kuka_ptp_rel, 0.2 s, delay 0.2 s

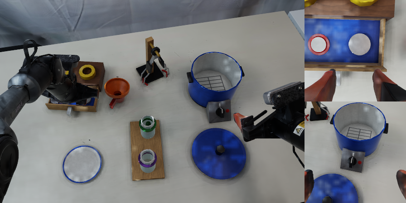R joints 4 45 -22 9 24 -10, 236 -266 196, 76 11 -65, 14 -99 -1, 99. L joints -8 121 -85 -3 46 2, 438 169 74, 24 -8 -97, -27 -96 1, 42. Camera -9 39 743, 50 -11 -86, -21 -98 0

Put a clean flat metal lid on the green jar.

R: GRIP(99.8)
L: PTP_REL {A1 -0.35, A2 2.79, A3 -4.02, A4 0.42, A5 2.00, A6 -0.72}
L: GRIP(42.6)
